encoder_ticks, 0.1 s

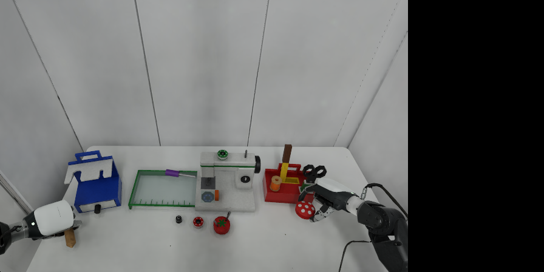R joints -20 -50 6 -1 -19 8 50, 454 -320 99, -15 69 -71, 98 21 -1, 58, tips -62 113 176, -56 194 166, -41 122 106, -59 127 97, -85 124 93. L joints -55 74 -113 33 47 -16 57, 414 461 39, 30 16 -94, 48 -88 0, 26, tips -6 129 185, -6 175 180, 5 124 115, 24 130 113, 45 130 116. Camera 9 5 828, 74 1 -67, 0 -100 -1
1822,1480,2112,2038,1830,2139,2621,58,-62,113,176,-56,194,166,-41,122,106,-59,127,97,-85,124,93,1420,2886,757,2422,2582,1866,2691,26,-6,129,185,-6,175,180,5,124,115,24,130,113,45,130,116

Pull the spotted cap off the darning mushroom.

1811,1501,2138,1981,1824,2166,2641,11,-62,113,176,-56,194,166,-41,122,106,-58,127,97,-85,124,93,1420,2886,757,2422,2582,1866,2691,0,-6,129,185,-6,175,180,5,124,115,24,130,113,45,130,116
